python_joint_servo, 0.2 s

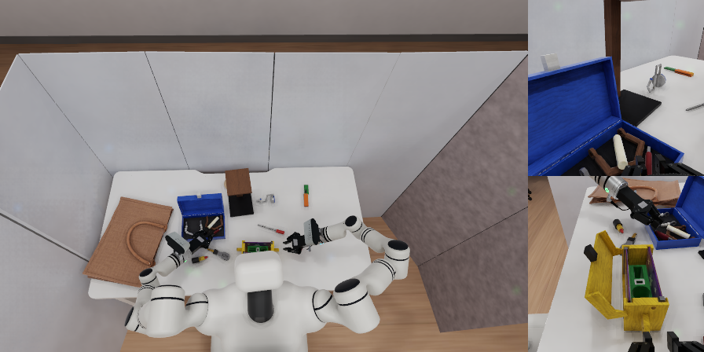R joints 34 78 31 64 -40 48 -109, 284 -118 83, 2 72 -70, 100 -2 0, 22. L joints 0 -105 -77 -48 46 -48 126, 358 212 46, 69 -58 -44, -64 -77 0, 18. Camera -106 12 1395, 49 -3 -87, -3 -100 2
right.servo_j([0.592, 1.359, 0.535, 1.108, -0.691, 0.838, -1.896])
right.gripper.move(0.022)
left.servo_j([0.008, -1.830, -1.338, -0.836, 0.800, -0.842, 2.192])
left.gripper.move(0.018)

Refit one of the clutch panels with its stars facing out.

left.servo_j([0.007, -1.829, -1.338, -0.841, 0.800, -0.842, 2.191])
left.gripper.move(0.024)
